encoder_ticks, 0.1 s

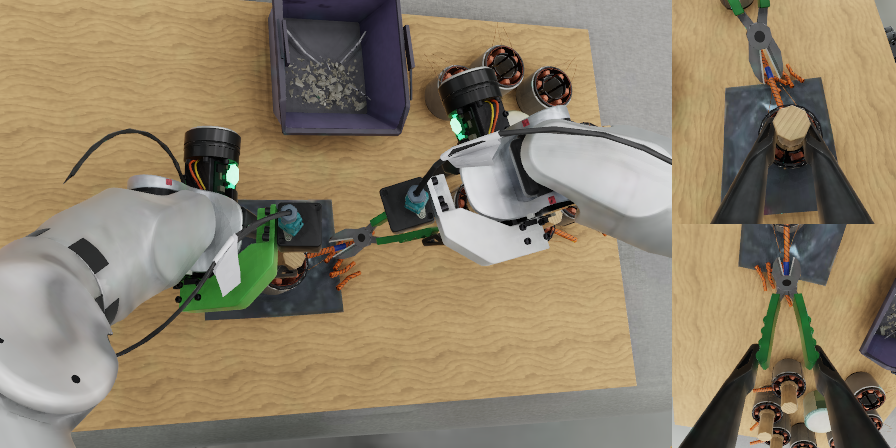R joints -88 -35 100 4 64 39 51, 281 -80 128, -3 17 -98, 98 21 0, 36. L joints -76 23 -117 28 -51 -31 -17, 259 17 73, -9 -79 -60, -99 11 0, 19. Camera 161 202 712, 18 -33 -93, -10 -94 32
1051,1649,3190,2089,2777,2491,2630,36,1188,2315,721,2361,1470,1699,1850,19

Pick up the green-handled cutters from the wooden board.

1036,1659,3227,2097,2775,2479,2598,33,1191,2316,718,2363,1471,1701,1853,7
